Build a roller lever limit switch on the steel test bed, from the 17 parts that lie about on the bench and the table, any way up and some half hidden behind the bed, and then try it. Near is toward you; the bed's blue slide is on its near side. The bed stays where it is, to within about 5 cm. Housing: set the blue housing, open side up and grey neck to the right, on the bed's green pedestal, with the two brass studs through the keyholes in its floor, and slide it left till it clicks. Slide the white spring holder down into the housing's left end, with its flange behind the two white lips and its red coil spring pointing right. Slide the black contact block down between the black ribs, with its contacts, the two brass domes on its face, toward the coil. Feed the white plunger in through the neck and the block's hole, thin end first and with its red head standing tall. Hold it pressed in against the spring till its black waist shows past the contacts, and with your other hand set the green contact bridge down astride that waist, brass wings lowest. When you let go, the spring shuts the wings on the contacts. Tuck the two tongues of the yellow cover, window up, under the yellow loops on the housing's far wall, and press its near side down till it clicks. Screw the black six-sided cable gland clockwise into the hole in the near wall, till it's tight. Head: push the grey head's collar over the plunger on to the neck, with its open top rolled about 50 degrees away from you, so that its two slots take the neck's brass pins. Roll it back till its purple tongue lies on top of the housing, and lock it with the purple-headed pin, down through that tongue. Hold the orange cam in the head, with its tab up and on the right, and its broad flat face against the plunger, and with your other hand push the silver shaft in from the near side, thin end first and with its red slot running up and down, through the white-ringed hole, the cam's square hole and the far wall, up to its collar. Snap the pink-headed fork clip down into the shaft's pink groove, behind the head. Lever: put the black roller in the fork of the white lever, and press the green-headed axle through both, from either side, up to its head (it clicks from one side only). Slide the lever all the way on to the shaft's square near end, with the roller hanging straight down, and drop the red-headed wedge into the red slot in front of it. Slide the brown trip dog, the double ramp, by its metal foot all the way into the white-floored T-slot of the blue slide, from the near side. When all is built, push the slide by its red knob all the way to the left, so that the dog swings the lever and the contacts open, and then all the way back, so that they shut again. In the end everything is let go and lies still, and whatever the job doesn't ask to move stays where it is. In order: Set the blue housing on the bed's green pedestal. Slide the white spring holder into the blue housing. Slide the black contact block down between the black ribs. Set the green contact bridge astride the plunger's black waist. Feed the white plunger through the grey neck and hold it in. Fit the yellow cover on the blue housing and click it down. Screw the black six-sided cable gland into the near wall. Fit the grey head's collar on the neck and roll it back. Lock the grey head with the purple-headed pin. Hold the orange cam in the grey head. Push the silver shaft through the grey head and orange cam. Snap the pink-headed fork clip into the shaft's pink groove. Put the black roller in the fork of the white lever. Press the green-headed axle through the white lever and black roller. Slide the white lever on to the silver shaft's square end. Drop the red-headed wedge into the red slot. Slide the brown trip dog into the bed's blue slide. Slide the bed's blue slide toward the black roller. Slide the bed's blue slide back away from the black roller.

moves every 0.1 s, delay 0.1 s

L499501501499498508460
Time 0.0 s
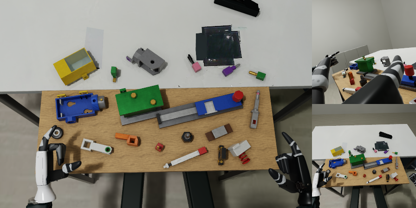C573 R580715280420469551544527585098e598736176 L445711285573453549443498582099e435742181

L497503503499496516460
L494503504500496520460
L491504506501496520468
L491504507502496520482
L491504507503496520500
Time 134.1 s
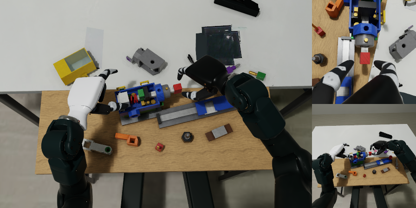C573 R521717327447585497475488596034e589709266 L477710323574559532473483595084e447732251

R519497492502503505500 L474497511497497501500
R522498488503503506500 L473498511496497500500
R526494483505504508500 L470500512495497500500
R533494480506505509500 L462501516493496500500
R524503485503503505500 L473499511496497500500
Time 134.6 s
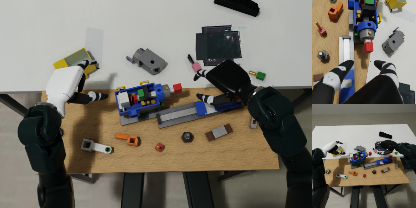C573 R532709323436576509484475595034e599714257 L463709329573561530469490595085e436727255

R524505483502503505500 L474501510495497501500
R526499479504503508500 L471502511493496500500
R532496477506504509500 L464503514491495500500
R524505482502503505500 L473502510494496501500
R523506481502503505500 L475504511495497501500
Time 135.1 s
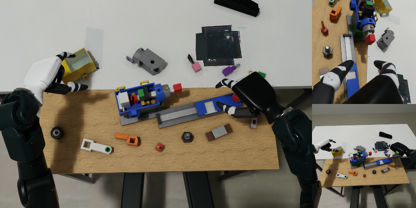C573 R543705316428567520493464593034e607720244 L450710334571564529464499593085e426720258

R526500478505503508500 L473508513494497500500
R531497476506504509500 L467511515493496500500
R522507481501503505500 L475506511496497500500
R522507481502503506500 L478510511496497500500
R525501478504503508500 L476516513495498499500
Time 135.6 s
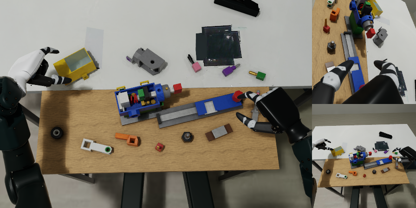C573 R556704308423556531504456590034e612726229 L437713340570567526459508591085e421714260

R531499476505505509500 L471520514494497499500
R520506481502503506500 L479514510496497500500
R521506482502503507500 L485518509497498500500
R524501479504503509500 L487526510496498500500
R530499477506505510500 L485534510494497499500
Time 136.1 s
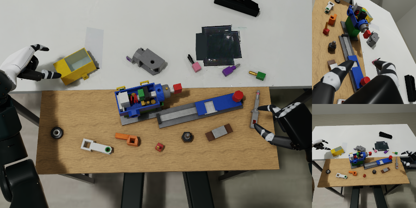C573 R568700299418540541515446583034e614729212 L427721346569568525455514588085e419710262

R518506484501503507500 L490523506496498499500
R517507485501503507500 L496518503
R518501484504503508500 L499516503499500500500
R520500484504504509500 L501519502498500500500
R516504487502503508500 L502518501497500500500
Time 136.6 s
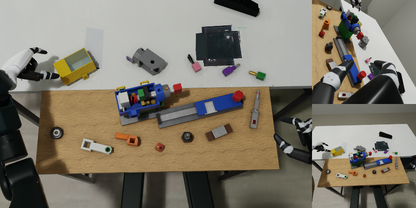C573 R579698291417526550527441576034e613732200 L423731349569568524452518586085e419710263

R510503491501502505500e500499484 L503513501
R508502492502502505500e500499486 L503510501
R507501492503501505500 L504508502
R507502493503501505500 L504508501
R507501495502502506500 L504508500
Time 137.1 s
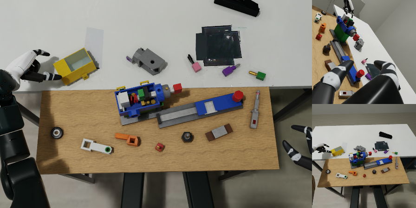C573 R584698287417516554535440572035e611732193 L424735350570568523452520586085e420710263

R506500495502502506500 L504508500
R505500494502502505500 L503508500
R505500494503502505500e498500491 L503509500
R504500496502501504500e501498493 L502508500
R501502497 L502506499
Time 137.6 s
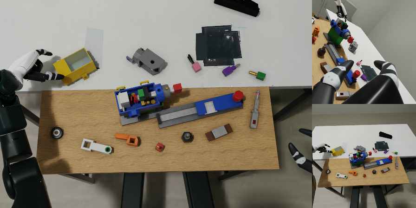C573 R588697285419507558542439567035e609733190 L425737351570567523453520586085e421710263

L501505499
L500505499
L500505499
L501504499
L501503499
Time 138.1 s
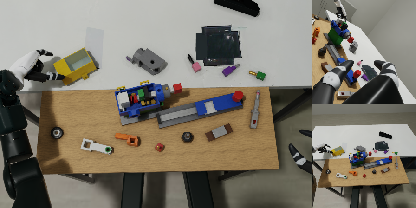C573 R588697285419507558543439567035e609733189 L425737351570568523453520586085e421711263

L500502500
hold
hold
hold
hold
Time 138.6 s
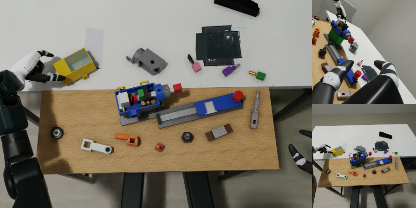C573 R588697285419506558543440567035e609733189 L425738350570568522453520586085e421711263

L504505501500499500500
L508509502
L510510502499499500500
L509509501
L507506502
L506506502
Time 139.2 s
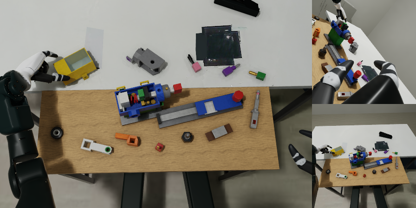C573 R588697285419506558543440567035e609733189 L428741351569569523452520585085e423712263

L506507501
L505505501
L504505501
L504505501
L503504500499500499460
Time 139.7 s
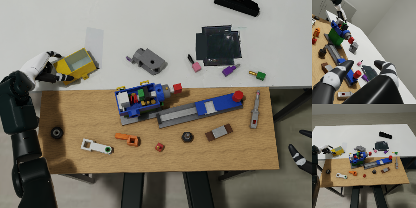C573 R588697285419506558543440567035e609733189 L430743352569569523452520585085e425713264

L502502500500500499460
L501501500500500500460e505501501
L501500500500500500460e505501502
L502500500499499499460
L501500499499500499460
